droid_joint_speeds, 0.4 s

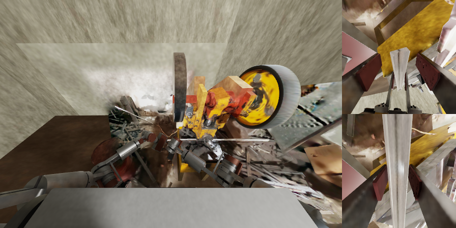R joints 135 -106 -144 -44 0 77 -10, 496 -44 8, 43 -17 -89, 78 -42 46, 30. L joints -112 -98 134 -61 -33 56 -90, 532 37 18, 12 -54 -83, 80 -44 40, 55. Torso joints 168. Base. Camera 58 0 886, 74 0 -68, 0 -100 0

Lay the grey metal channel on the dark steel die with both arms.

[-0.01, 0.00, 0.00, 0.00, 0.00, 0.00, 0.00, 0.82, -0.04, 0.02, 0.12, 0.06, -0.08, -0.09, -0.04, 0.34, 0.000, 0.000, 0.000, 0.000]
